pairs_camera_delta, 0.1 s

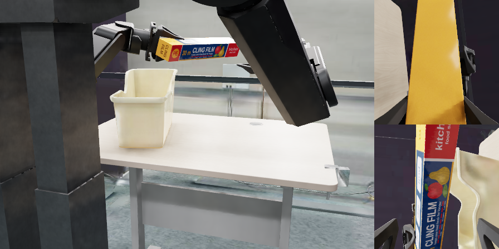R 159 -221 1098, -72 -13 68, 9 96 28, 79. L -26 -230 1081, 97 14 20, 21 -88 -42, 48. Camera 342, 0 -97 -25

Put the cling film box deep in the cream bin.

R: position x=-3 y=+8 z=-3 rotation rx=-0.5 ry=+2.0 rz=-8.4 grip=+1 | L: position x=-22 y=+1 z=-7 rotation rx=+6.8 ry=-3.6 rz=+6.1 grip=-45
